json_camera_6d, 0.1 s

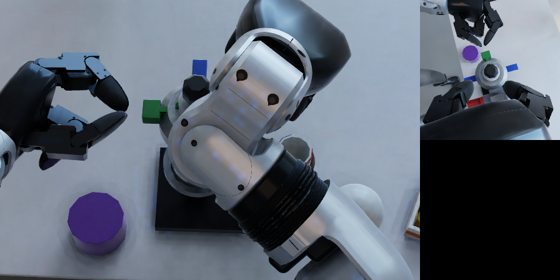R 15 -51 713, -43 31 85, 31 -84 46, 43, tips -15 50 128, -17 102 125, -50 35 57. L -82 -24 791, 98 12 14, 4 -88 47, 5, tips 3 75 122, 5 86 128, 44 38 56. Camera 863, 0 -46 -89
{"right": {"position": [0.015, -0.051, 0.713], "rotation": [-0.850, -0.455, -0.265, 0.306, -0.836, 0.456], "gripper": 0.043, "thumb": [-0.015, 0.050, 0.128], "index": [-0.017, 0.102, 0.125], "middle": [-0.050, 0.035, 0.057]}, "left": {"position": [-0.082, -0.024, 0.791], "rotation": [-0.182, 0.461, 0.869, 0.036, -0.880, 0.474], "gripper": 0.005, "thumb": [0.003, 0.075, 0.122], "index": [0.005, 0.086, 0.128], "middle": [0.044, 0.038, 0.056]}}

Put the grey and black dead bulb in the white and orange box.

{"right": {"position": [0.002, -0.052, 0.721], "rotation": [-0.851, -0.451, -0.268, 0.305, -0.841, 0.446], "gripper": 0.037, "thumb": [-0.015, 0.051, 0.128], "index": [-0.017, 0.101, 0.125], "middle": [-0.050, 0.035, 0.057]}, "left": {"position": [-0.082, -0.024, 0.791], "rotation": [-0.182, 0.461, 0.868, 0.037, -0.879, 0.475], "gripper": 0.003, "thumb": [0.003, 0.074, 0.122], "index": [0.005, 0.087, 0.128], "middle": [0.044, 0.038, 0.056]}}
